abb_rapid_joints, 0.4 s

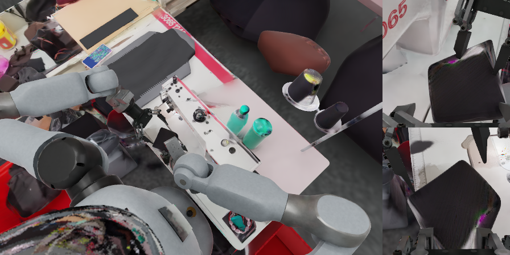R joints 12 88 -81 114 105 -33 42, 213 232 187, 9 53 -84, 99 -17 0, 46. L joints 147 -33 -81 -118 -28 -1 59, 221 294 201, 22 -68 -70, -95 -30 0, 95. Camera 118 -10 1069, 23 27 -94, 76 -65 0
T_ROB_R: MoveAbsJ [11.6,88.3,-81.4,114.3,105.1,-33.3,41.8], vmax, fine, tool0;
T_ROB_R: g_MoveTo 45.6;
T_ROB_L: MoveAbsJ [146.9,-32.6,-80.7,-118.2,-27.6,-1.0,58.7], vmax, fine, tool0;
T_ROB_L: g_MoveTo 95.3;

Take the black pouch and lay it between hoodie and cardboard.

T_ROB_R: g_MoveTo 20.1;
T_ROB_L: MoveAbsJ [146.3,-31.3,-78.1,-118.6,-27.1,-0.5,56.2], vmax, fine, tool0;
T_ROB_L: g_MoveTo 96.3;
